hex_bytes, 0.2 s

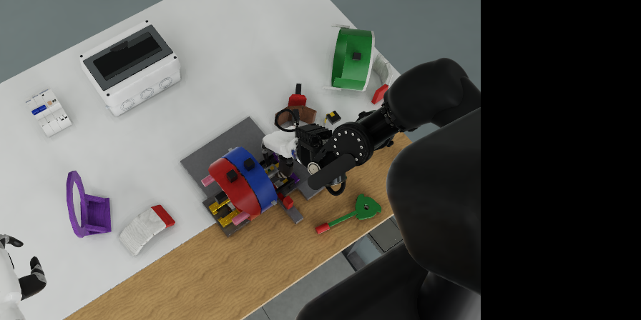R 72 1116 494, -49 74 -46, -58 11 81, 22, tips -110 116 151, -124 163 166, -106 114 121, -122 112 104, -143 110 95. L -343 882 246, 30 61 73, -66 -42 62, 26, tips 48 113 187, 51 175 197, 52 125 145, 71 130 131, 93 133 126. Camera 1173, 0 91 42, 100 0 0

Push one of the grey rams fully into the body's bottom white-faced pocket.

7F8814811800800800FFF800800800800800800800800800800800800800800800800800800800800800B05800800800800800800800800800800800800800800800
